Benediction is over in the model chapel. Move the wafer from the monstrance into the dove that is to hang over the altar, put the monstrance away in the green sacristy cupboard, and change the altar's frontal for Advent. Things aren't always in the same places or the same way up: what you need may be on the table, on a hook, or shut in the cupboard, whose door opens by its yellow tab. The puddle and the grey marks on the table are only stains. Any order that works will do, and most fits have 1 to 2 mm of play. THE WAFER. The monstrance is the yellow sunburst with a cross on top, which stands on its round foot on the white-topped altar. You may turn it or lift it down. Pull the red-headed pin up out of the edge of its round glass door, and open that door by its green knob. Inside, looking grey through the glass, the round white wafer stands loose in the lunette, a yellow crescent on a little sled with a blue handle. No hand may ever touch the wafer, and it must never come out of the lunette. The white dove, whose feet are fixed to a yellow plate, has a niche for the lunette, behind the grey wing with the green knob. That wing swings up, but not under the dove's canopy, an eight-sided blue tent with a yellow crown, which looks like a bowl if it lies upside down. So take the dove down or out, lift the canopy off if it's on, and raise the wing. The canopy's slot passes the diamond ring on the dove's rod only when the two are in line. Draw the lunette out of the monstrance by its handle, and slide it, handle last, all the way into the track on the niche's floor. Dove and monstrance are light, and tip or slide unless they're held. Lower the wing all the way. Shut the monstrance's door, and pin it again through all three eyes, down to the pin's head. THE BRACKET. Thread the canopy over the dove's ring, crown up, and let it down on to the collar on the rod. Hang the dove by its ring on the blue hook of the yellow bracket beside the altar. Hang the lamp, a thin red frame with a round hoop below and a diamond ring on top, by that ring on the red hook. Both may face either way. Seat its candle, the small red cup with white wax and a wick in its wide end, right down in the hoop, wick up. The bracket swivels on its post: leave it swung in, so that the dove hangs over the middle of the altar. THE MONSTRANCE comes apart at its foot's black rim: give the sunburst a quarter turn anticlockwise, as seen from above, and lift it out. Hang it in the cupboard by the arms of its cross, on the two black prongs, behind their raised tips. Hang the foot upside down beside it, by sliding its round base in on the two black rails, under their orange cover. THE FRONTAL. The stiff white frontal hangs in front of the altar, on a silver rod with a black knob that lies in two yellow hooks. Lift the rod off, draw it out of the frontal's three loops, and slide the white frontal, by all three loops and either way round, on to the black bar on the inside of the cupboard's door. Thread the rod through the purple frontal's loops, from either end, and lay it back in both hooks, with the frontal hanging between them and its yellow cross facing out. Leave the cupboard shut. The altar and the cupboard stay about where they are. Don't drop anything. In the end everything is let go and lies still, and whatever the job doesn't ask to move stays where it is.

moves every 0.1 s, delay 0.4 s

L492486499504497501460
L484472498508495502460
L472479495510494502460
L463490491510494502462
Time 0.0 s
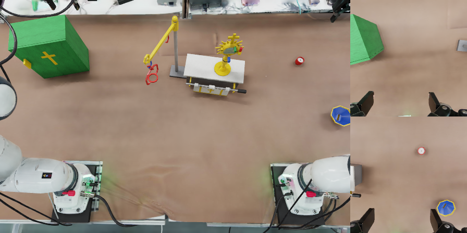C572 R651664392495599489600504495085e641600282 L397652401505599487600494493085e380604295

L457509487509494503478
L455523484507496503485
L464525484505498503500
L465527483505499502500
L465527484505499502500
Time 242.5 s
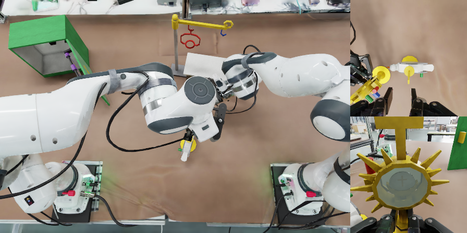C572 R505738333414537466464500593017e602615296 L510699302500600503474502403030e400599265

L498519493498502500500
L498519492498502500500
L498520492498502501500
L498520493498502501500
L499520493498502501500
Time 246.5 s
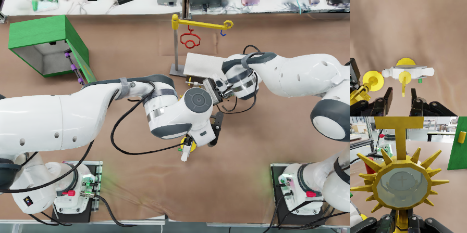C572 R505738333414537466464500593017e602615296 L510712300500600500472500404030e404601268

L499511500
L499512500
L499512500
L499510500
L499508500
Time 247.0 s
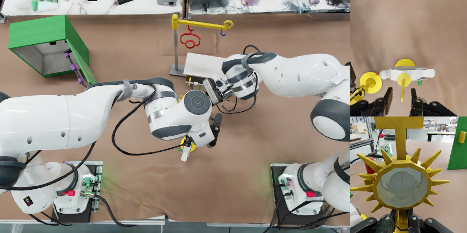C572 R505738333414537466464500593017e602615296 L510717299500600499472499404030e405601269

L499506500
L499504500
L499504500
L499504500
L499504500
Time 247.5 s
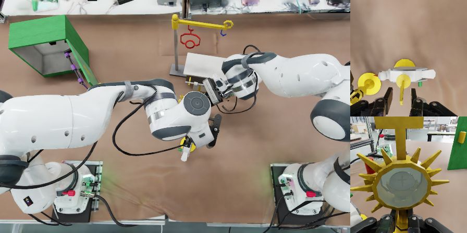C572 R505738333414537466464500593017e602615296 L510719299500600499472499404030e406602269

L499504500
L499504500
L500503501
L500502501
L500501502
L500500502
L500499502
L500499502
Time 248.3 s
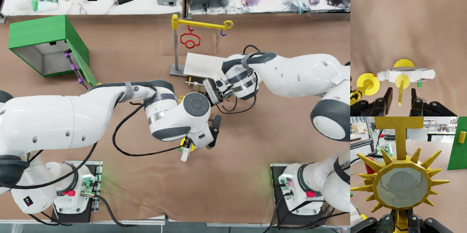C572 R505738333414537466464500593017e602615296 L510720299500600499472499404030e406602269

L500499502
L500499502
L500499502
L500499502
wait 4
L501499500500500500470
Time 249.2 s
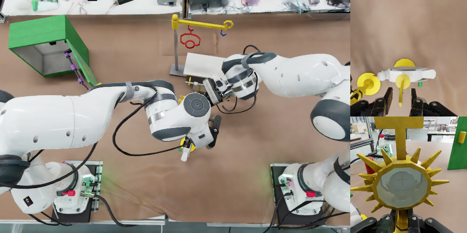C572 R505738333414537466464500593017e602615296 L510720299500600500472500404030e406602269

L501499500500500500470
L501499500500500500470
L501499500500500500487
L500500500500500500494
L500500500500500500494
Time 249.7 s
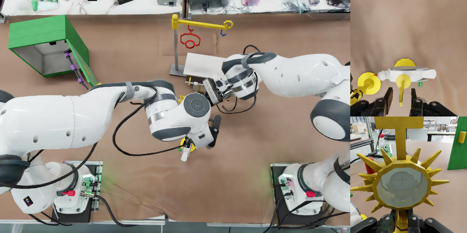C572 R505738333414537466464500593017e602615296 L510720299500600500472500404021e406602269

L500500500500500500494
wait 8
L501492499
L501485499
L502478499
L503472499500499500494
L504470497499495500494
L505471495499491501494
L508476493499484501494
L511481491498479501494
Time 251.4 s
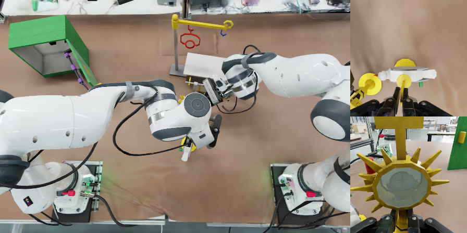C572 R505738333414537466464500593017e602615296 L511719300500600500472500404006e406602269

L514485490498476500494
L516488490498475500494
L518491491498475501494
L519492492498475501494
L520493493498475501494
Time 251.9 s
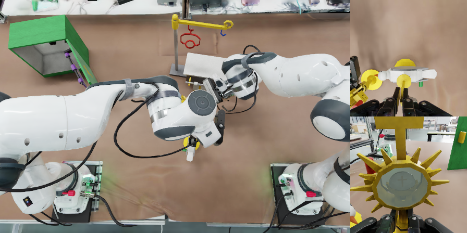C572 R505738333414537466464500593017e602615296 L514712299501600501489501401006e406601268

L521493494498474501494
L520492494498474501494
L520492494498475502494
L520491494498475502494
L520491495498475501494
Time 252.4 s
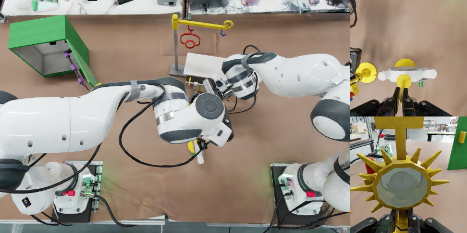C572 R505738333414537466464500593017e602615296 L519710295502600501522501402006e408602269

L520491495499475501494
L520492495499475501494
L519492494499475502494
L520492494499475502494
L520491495499475501494
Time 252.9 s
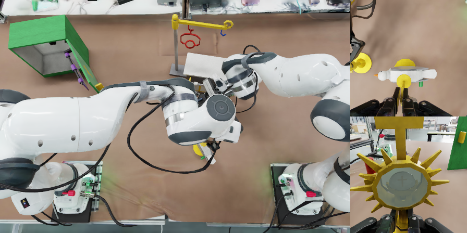C572 R505738333414537466464500593017e602615296 L525709293502600501553500415006e413605269

L520491495499475501494
L518495496499477501494
L516499496499479502494
L512507498499486502494
L509513499499492502494
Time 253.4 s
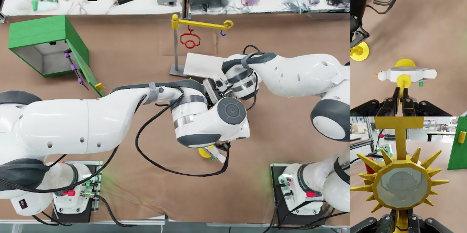C572 R505738333414537466464500593017e602615296 L532707290502600501578499437006e417607270

L506514501499496501494
L505513502
L506509502
L505507501
L504506501
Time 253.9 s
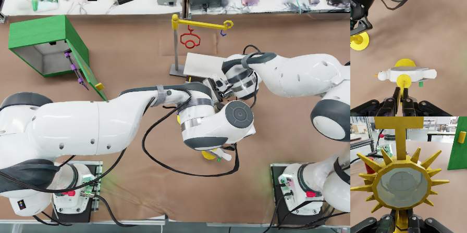C572 R505738333414537466464500593017e602615296 L535709288501600501589500455006e420609270

L503506500
L503507501
L502505501
L501503501
hold
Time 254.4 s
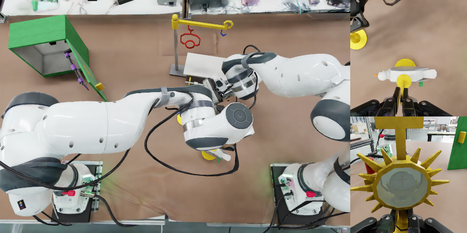C572 R505738333414537466464500593017e602615296 L536715289500600500590500456006e423611271

hold
L500497500
L500497500
L500498500
L499498500
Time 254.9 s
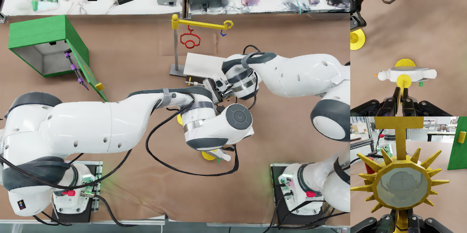C572 R505738333414537466464500593017e602615296 L536717289500600500590500456006e424612271

L499498500
L499498500
L499498500
L499498500
L499498500
L499498500
L499498500
L499498500
L499498500
L499498500
L498498500
L498499500
hold
L498501500
L498501500
L498501500
